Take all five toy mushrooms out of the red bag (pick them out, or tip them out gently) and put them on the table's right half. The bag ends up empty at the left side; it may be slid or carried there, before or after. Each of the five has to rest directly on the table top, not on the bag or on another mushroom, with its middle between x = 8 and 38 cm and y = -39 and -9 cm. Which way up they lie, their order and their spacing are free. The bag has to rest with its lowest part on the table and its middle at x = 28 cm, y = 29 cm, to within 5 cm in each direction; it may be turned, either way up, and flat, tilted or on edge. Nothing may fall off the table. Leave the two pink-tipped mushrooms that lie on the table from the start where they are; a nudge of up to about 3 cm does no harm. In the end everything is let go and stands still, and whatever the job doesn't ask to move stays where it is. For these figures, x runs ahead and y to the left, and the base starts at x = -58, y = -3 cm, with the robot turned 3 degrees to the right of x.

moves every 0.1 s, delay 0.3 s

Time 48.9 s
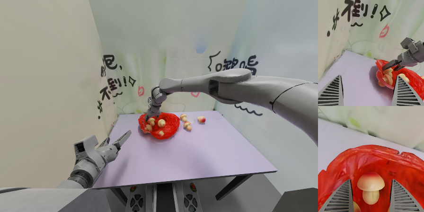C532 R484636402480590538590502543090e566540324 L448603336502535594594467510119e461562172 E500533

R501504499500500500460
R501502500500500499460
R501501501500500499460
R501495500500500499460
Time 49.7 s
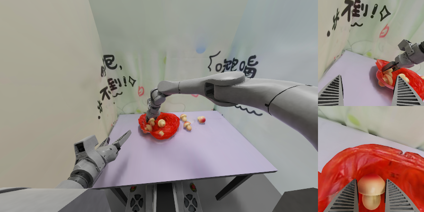C532 R483638403481590538590501543064e564541324 L448603336502535594594467510119e461562172 E500533

R501454501e504482503
R501465502e503487502
R502479500
R501489500
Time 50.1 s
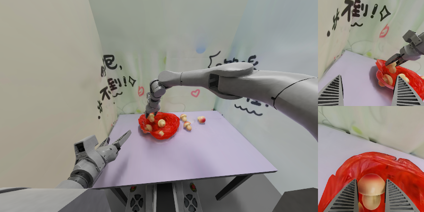C532 R483624402480591538590502543064e565535325 L448603336502535594594467510119e461562172 E500533

R500495501
hold
hold
hold
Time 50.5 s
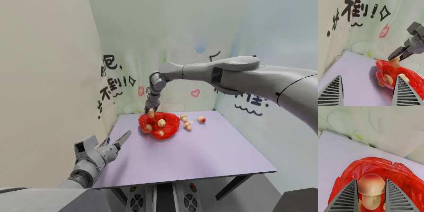C532 R483616403481590538590501543064e566531325 L448603336502535594594467510119e461562172 E500533

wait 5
R510500496
R519500491
R538499484
R552499478500502501490
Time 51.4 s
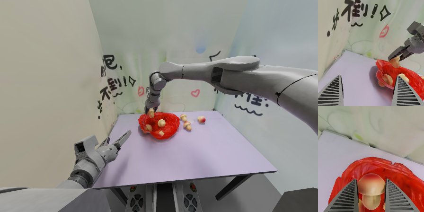C532 R484616402481591538590501544064e567531325 L448603335502535594594467510119e461562172 E500533

R564499475500503501490
R567499473500503501490e571490475
R570500472500503500490e568490468
R567496472501503501490
